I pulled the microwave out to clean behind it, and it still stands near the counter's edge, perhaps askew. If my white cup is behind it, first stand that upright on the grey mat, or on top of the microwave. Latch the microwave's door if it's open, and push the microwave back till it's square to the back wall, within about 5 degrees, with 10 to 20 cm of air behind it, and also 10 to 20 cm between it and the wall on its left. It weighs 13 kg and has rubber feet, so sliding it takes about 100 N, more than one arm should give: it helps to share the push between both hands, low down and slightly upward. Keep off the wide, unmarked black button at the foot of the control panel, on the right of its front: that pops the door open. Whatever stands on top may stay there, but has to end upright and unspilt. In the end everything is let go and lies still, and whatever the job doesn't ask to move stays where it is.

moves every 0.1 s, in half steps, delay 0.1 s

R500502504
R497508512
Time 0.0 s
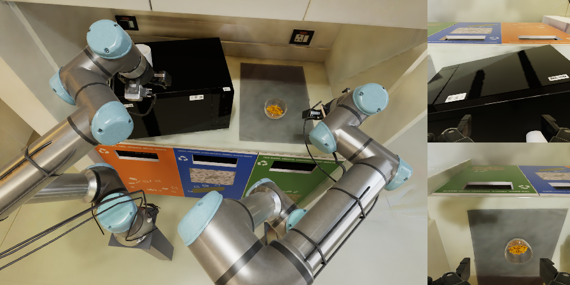C557 R604666387506587549400502508087 L455639399505588548400501508088

R491518526500496500500
R484530545500494500500
R473546565500490498500
R458560584500488498500
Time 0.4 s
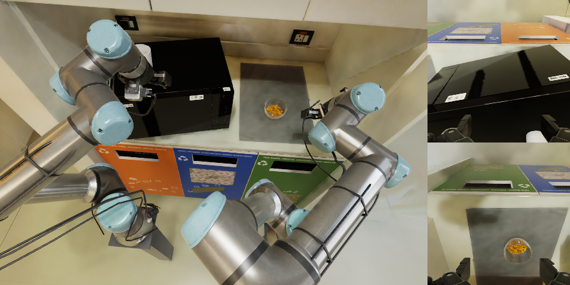C557 R603668391505587549400502507087 L455639399505588548400501508088

R439576601500484498500
R416590613500484498500
R390604620502482498500
R362618619502480498500
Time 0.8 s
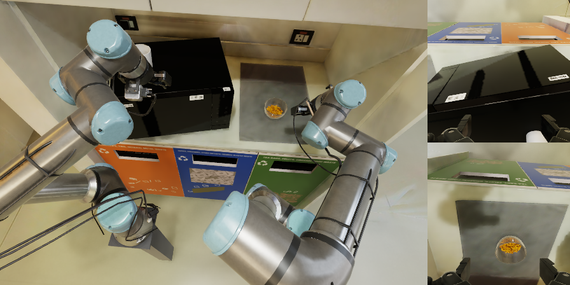C557 R596677403503587549400503500087 L455639399505588548400501508088

R332628613504480498500
R305638600506478498500
R342608572506484500500
R325612555508484500500
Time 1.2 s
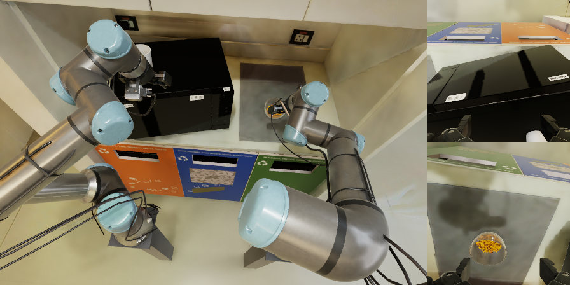C557 R576692417500586550400504492087 L455639399505588548400501508088

R308616538508484502500
R283626521510482501500
R324600509508484502500
R313604490508484504500
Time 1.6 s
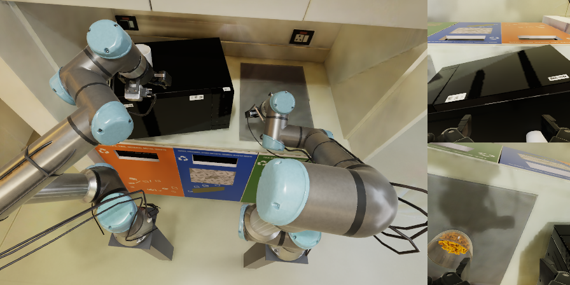C557 R553706421496584553401505486087 L455639399505588548400501508088

R310604472508484506500
R299608454510484505500
R296608436510484507500
R308602424510484507500
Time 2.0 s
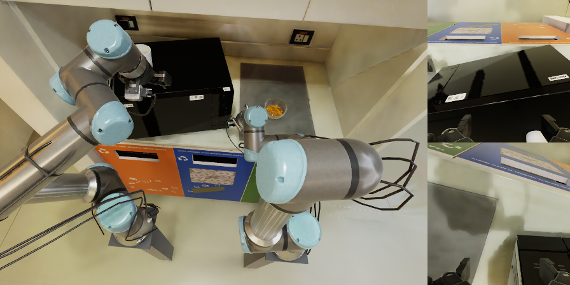C557 R531718418491582556402503479087 L455639399505588548400501508088

R327592417508486508500
R356578419506488508500
R386562428506490506500
R419544446504492506500
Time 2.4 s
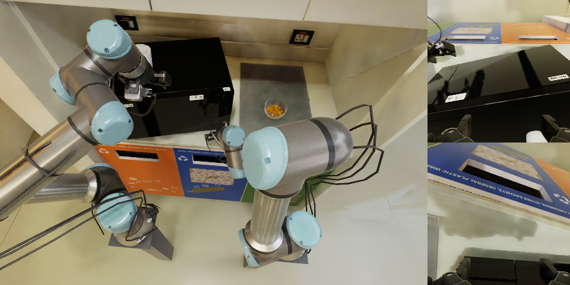C557 R511729409485580558404501474087 L455639399505588548400501508088

R450528463502494504500
R471516479
R485508489
R492504494
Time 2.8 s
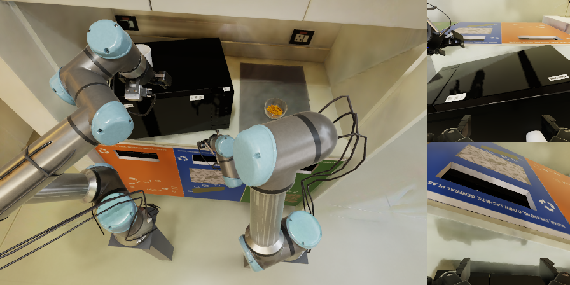C557 R505732405483579559404500472087 L455639399505588548400501508088

R496502496
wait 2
L504508502
L513532509
L523568519498498500500
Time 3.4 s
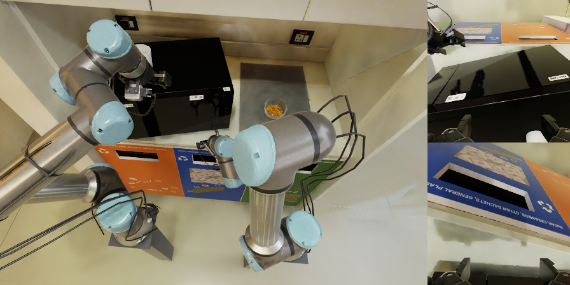C557 R504732404482579559404500471087 L455639399505588548400501508088

L536612530
L542658536496496500500
L540700538494494502500
L532736532494494502500
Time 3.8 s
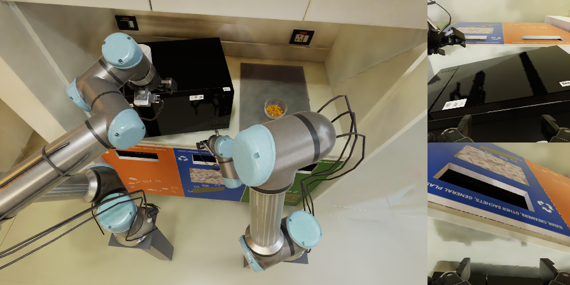C557 R504732404482579559404500471087 L459653403504588547400501507088

L517762521492492502500
L507708512494494500500
L490714499494494500500
L473718483494494500500
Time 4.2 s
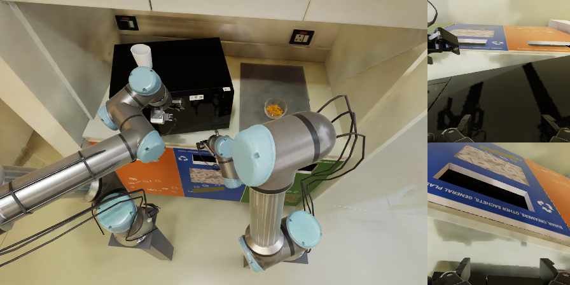C557 R504732404482579559404500471087 L462681406503589545400501504088

L456730470494494502500
L442730457494494502500
L429714448494494502500
L425684444494494500500
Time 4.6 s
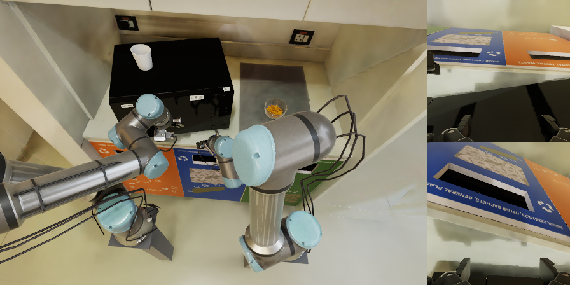C557 R504732404482579559404500471087 L457708402501590543400500501088

L431648445494494500500
L444606457496496500500
L462568470
L477538481
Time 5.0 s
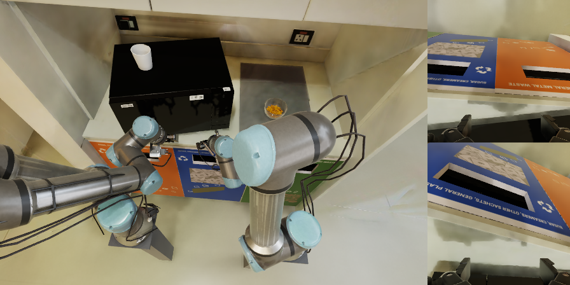C557 R504732404482579559404500471087 L449725397500591541400500499088

L487520491
L494510494
L498506498
L498502498
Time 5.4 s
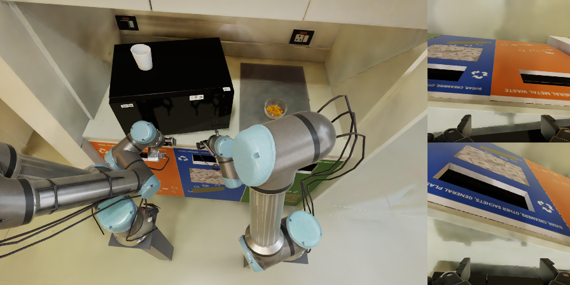C557 R504732404482579559404500471087 L448727395500591541400500499088

hold
hold
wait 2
R497504512500504500460 L503506510504496500460
R493508522500508500460 L505512518508494502460
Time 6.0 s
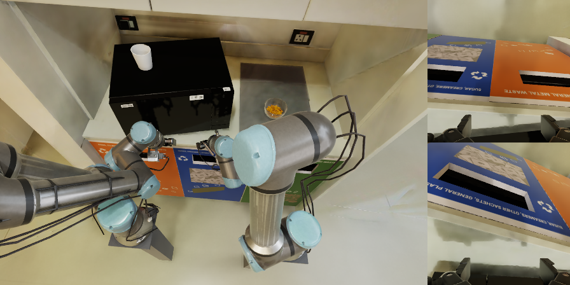C557 R504732404482579559404500471087 L448728395500591541400500499088

R493508522500508500460 L505512518508494502460
R491512528498510498490 L505518524510494501490
R490514533496512498460 L505520526512492501460
R490518537496514498460 L506524530514490501460
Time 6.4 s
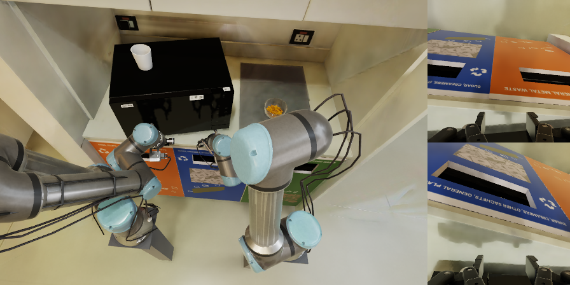C557 R504733407485579559403500475047 L448729398498590544400500496047

R488518541496514498460 L508526534516490501460
R490516533496512500460 L505520526514492501460
R492516530498510500466 L507520528514492501467
R491516526498508500481 L505520528514492501483
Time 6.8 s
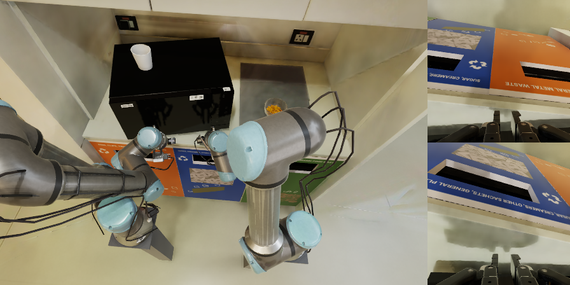C557 R503735412488580558402500480008 L449732401496587549400500492008

R491516526498508500492 L506522530514492501492
R491516526498508500493 L506522530514490501493
R493514524500506500500 L505522528514492501500
R493514520 L505520526512492501500
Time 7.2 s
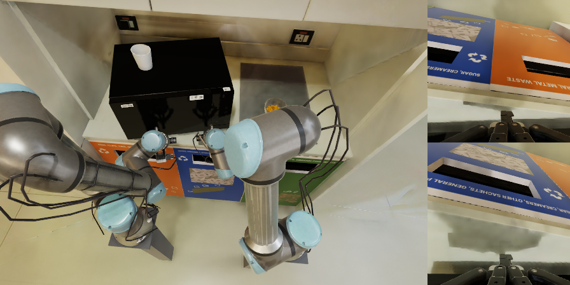C557 R502737415490581558401500484001 L450735405493584554401500488000

R495512516 L503518524510494501500
R495512514 L503516522508496500500
R497510512 L501516520506498500500
R497510512 L501514518506498500500
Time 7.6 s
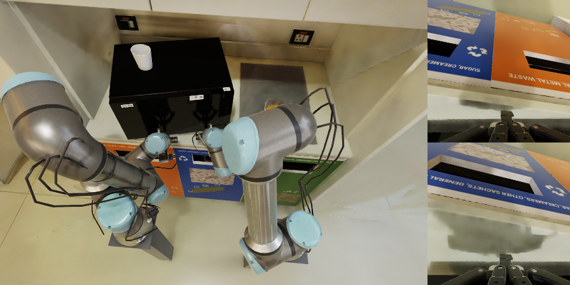C557 R501738417491580559401500485001 L450737407492582557401500486000

R499510510 L501514518
R498508508 L501510514
R499506510 L501508514
R499506510 L501506514
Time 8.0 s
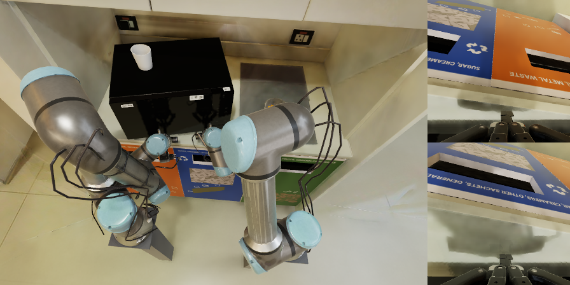C557 R501739418491580559401500485001 L450739409491581558401500485000

R499504510 L501506514
R498504508 L501504514502500500500
R498504508 L501504512
R498504508 L501504512
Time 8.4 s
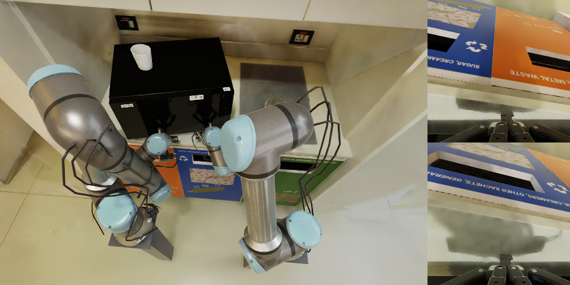C557 R501739419491580559401500485001 L450739410491581559401500485000

R498504506502502500500 L501504510
R498504506 L501504510
R498504504 L500502508
R498502504 L500502508
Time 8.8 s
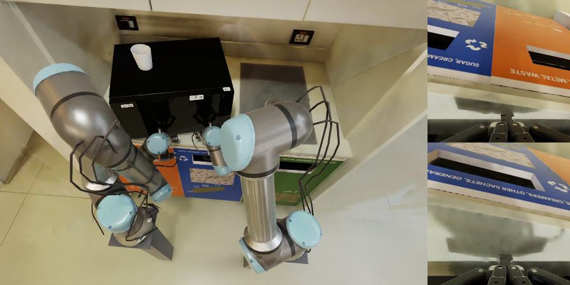C557 R501740420491580559401500485001 L449740412491580559401500485000

R498502506 L500500508
R498500506 L500500508
R498500506 L500498508
R498500506 L503498510
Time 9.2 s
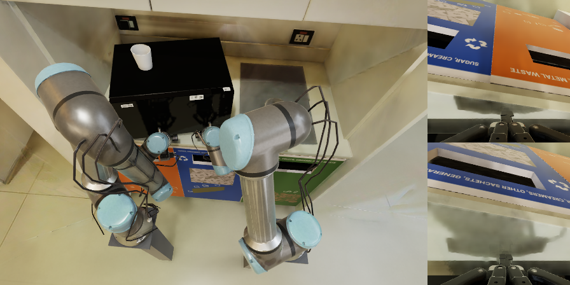C557 R501740421491580560401500485001 L449740412491580559401500485000

R498500506 L503498510
R498500508 L501500510
R498500508 L500500508
R498498506 L500500508
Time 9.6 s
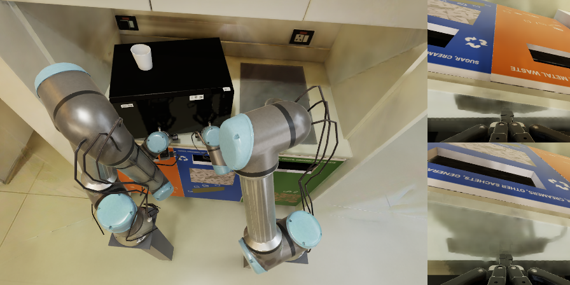C557 R501740421491580559401500485001 L449740413491580559401500485000

R498498506 L502498506
R498496506 L502496506
R498496504 L502496506
R500496504 L502496506
R500496504 L502496506
R500496504 L502496506
R500496504 L502496504
R498494506 L502496506
R499492510 L502496508
R499490510 L504494508
R499486510 L504492506
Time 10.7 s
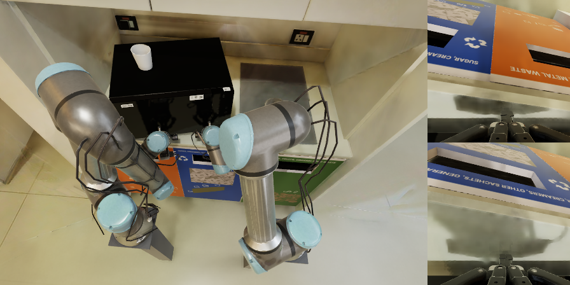C557 R501740421492580559401500485001 L449740413491581558401500485000

R499482510 L504490506
R501478510 L506486504
R499478512 L504488506
R497480514 L503490510
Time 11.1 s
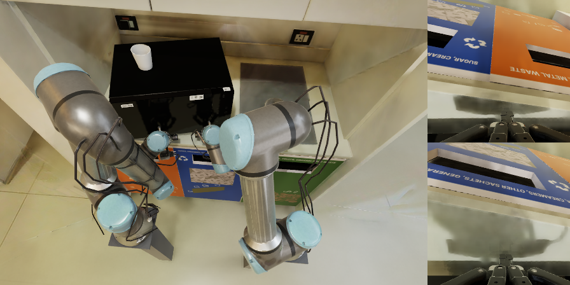C557 R501740421492581558401500485001 L449740413491581558401499485000

R495482516 L501492514
R493484518 L499492518
R491482520 L497492518504502500500
R491484520504502502500 L495492520
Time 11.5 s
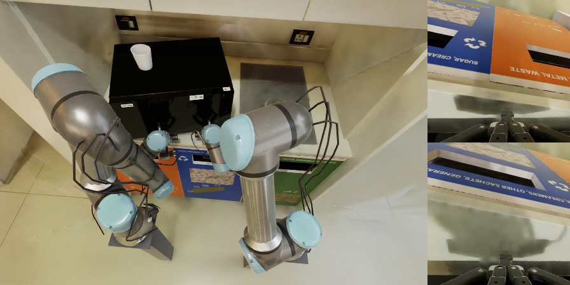C557 R500740421492581558401501485001 L449740413491581558401500486000

R489482521 L495490520
R487482523504504502500 L493488522
R487480523504504502500 L495486522
R487480523504504502500 L493486524
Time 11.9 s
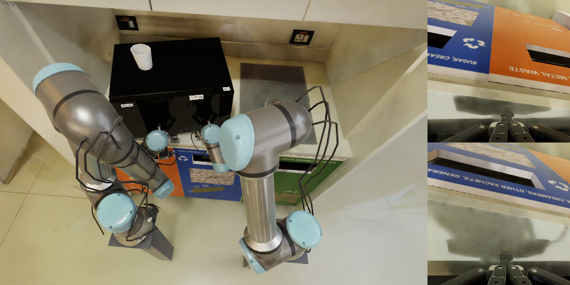C557 R500740421493582557401501486001 L448740414492581557401499487000

R487478523506502502500 L493486526506502500500
R489478521506502502500 L495488526506502498500
R487476523506502504500 L493488526506502498500
R487478525506502504500 L493486528506502498500
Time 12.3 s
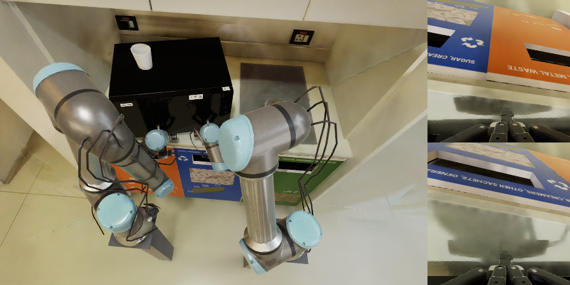C557 R499740422493582557401501487001 L447740415492581558401499488000

R487480525506502502500 L495484526506502498500
R487480525506504502500 L493486528506502498500
R487478525506504502500 L493484528506500500500
R489480525506504502500 L495486526
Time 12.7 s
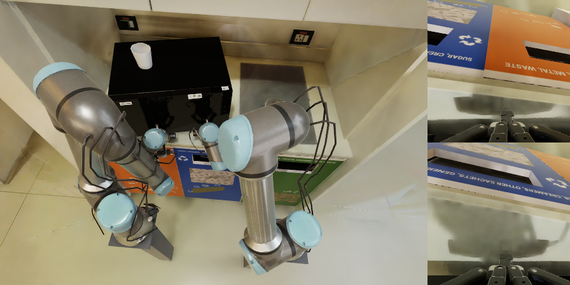C557 R499740423493582557401501487001 L447740416493581558401499489000

R487480527506504502500 L495486526506500500500
R487480527506504502500 L493484528506502500500
R487478525506502504500 L493484528506502498500
R489480523506502502500 L495486526506502498500
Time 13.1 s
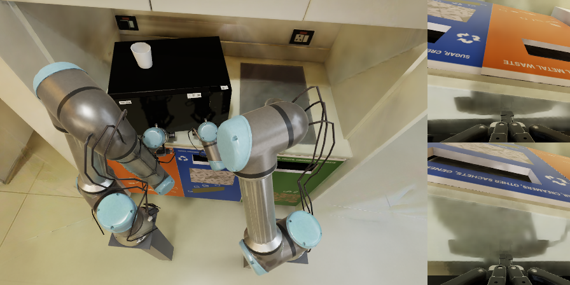C557 R497740424494581558401501489001 L445740417492581558401499489000

R491484520506502502500 L497488524
R491486520506502502500 L497490524
R491488520504504502500 L497490522
R489488523504504502500 L497488522504502498500
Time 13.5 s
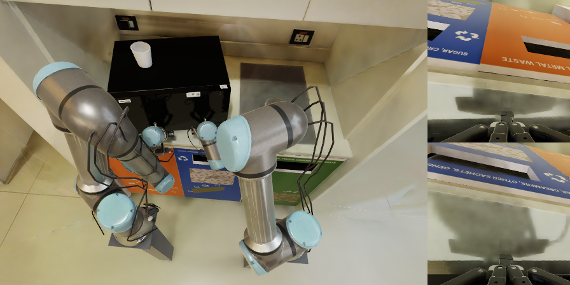C557 R497740425494581558401501489001 L445740419493581558401499490000

R489488523 L497488524
R491488520 L497490522
R491486518 L497490522
R491486516 L497492522
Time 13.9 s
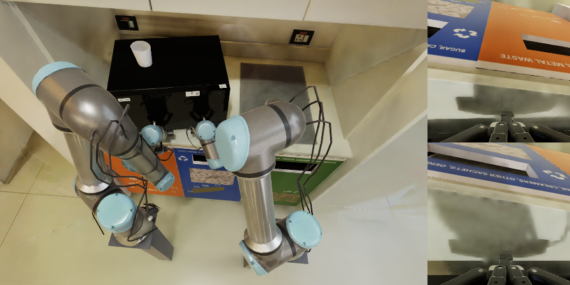C557 R496740426495581558400501490001 L444740420494581558400499491000

R491484516504502502500 L497490522
R489486519 L497488524506502500500
R489486521504504502500 L497486522506502500500
R491488520504504502500 L497488522506502500500
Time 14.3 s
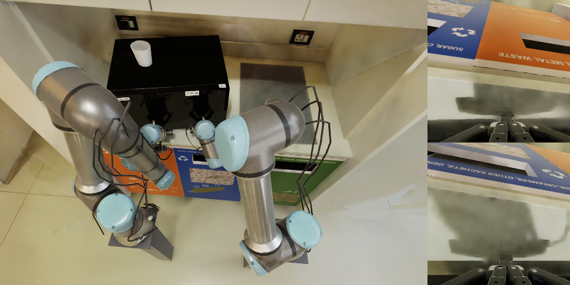C557 R495740426495581558400500491001 L443740421494581558400499491000

R493488518504504502500 L499488522
R491486520504504502500 L497488522
R491486520504504502500 L497486524
R491484520 L497484524506500498500
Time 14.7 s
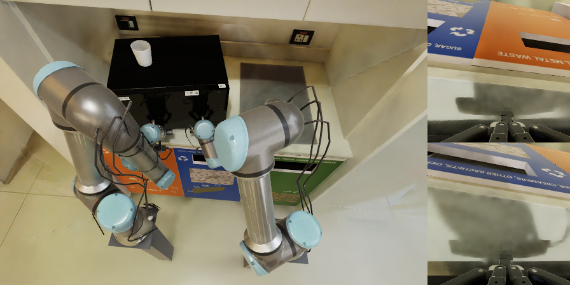C557 R495740427496582558400501492000 L443741421494581558400499492000

R491482518506502502500 L497484524506502498500
R491480518506502502500 L497482524506502498500
R491482520506502502500 L497482524506500498500
R491484520 L501484522506500498500
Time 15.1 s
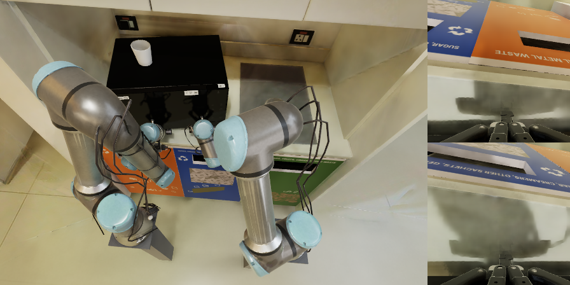C557 R494740427496581558400501492001 L442740422495581558400499493001

R493486520 L501486522506500498500
R493488520 L501488522
R493488520 L501490522
R493488518 L501490522
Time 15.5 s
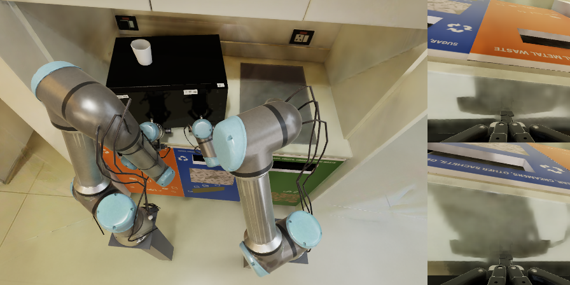C557 R494740428496581558400501492001 L441740423495581558400499493001

R493486518504502502500 L499488522
R493486518 L501488522
R495486518 L501486520
R495484516 L501488522
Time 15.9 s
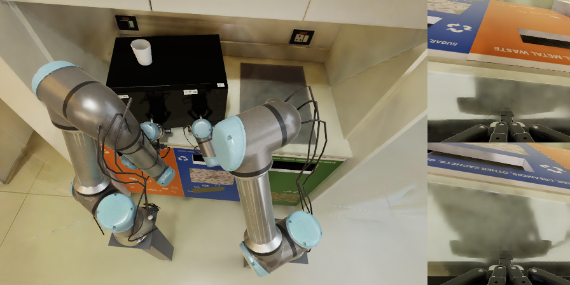C557 R493740428496581558400501493000 L441740423495581558400499493000

R497482514 L501486520
R500500500500500500500 L500500500500500500500
R500500500 L500500500
R500500498 L500500498
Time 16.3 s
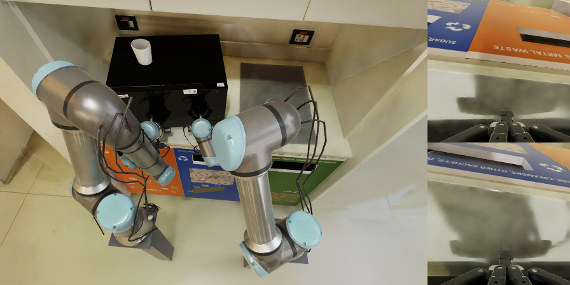C557 R493740429496581558400501493001 L441740424495581558400499493000

R500500496 L500500496
R502500494 L500500494
R502500492 L502500494
R502500494
R500498496
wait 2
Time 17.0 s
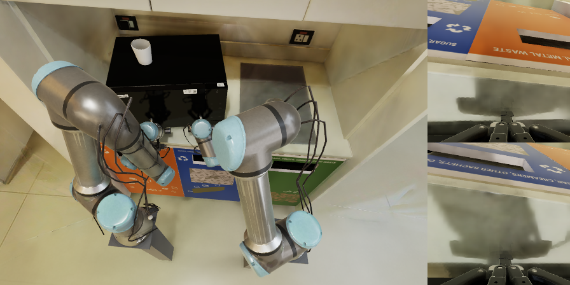C557 R493740428496581558400501493001 L441740423495581558400499493000

hold
R500496500 L498496504
R498496504 L496496506
R498494506502500500500 L497496510502498500500
R498494508 L495496512
R497492512502498502500 L495496512504498500500
R497492512 L495496512
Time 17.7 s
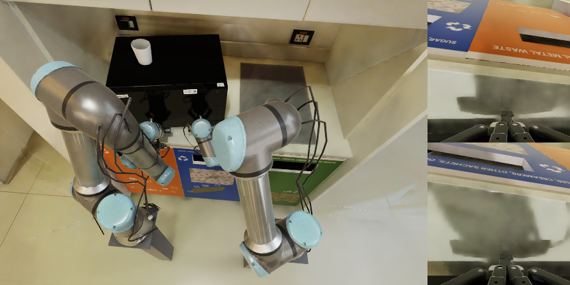C557 R493740428496581559400501493001 L441740424495581558400499493000

R497490512504498502500 L495490512
R497488514 L495486512506498498500
R497486516 L495486512
R497486516 L495484514
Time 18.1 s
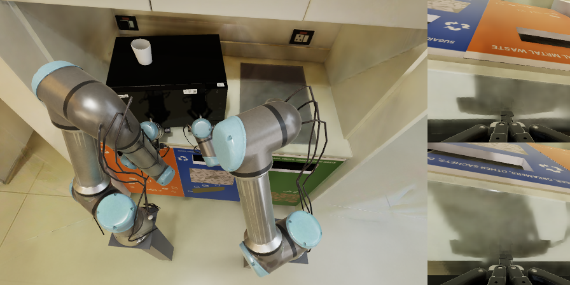C557 R493740428496581558400501492001 L440740424495581558400499492000

R495488518 L493486516
R495488520 L495488518504500498500
R493488520 L493488522
R493486520504502502500 L493488524504502500500
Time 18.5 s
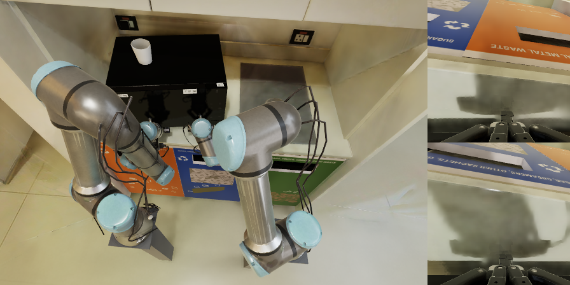C557 R492740429495581558400500492001 L439740424495581558400500493000

R493488522 L493488524
R491488524 L493486524
R489488525504504502500 L493486526
R491486524504504502500 L491488528
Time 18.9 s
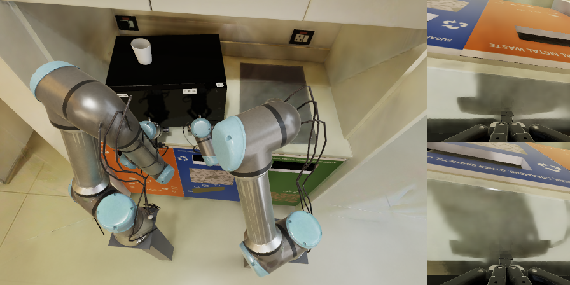C557 R492740429496581558400500492001 L439740425496581558400500493000

R491484524506504502500 L492486530506502500500
R489486527504504502500 L493486528506502500500
R491488526504504502500 L495486526506502498500
R493488524504504502500 L497488524
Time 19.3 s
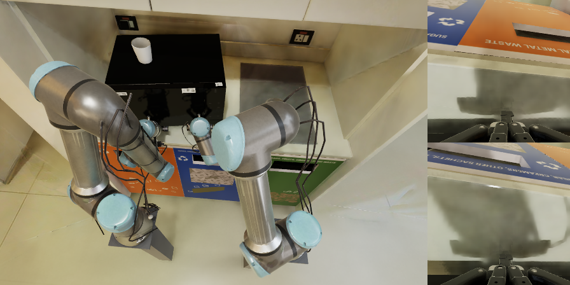C557 R491740430496581558400500493001 L437740427496581558400499494000

R493490524 L497490524
R491490526 L497488524
R491490526 L497486524
R493488524 L497488522
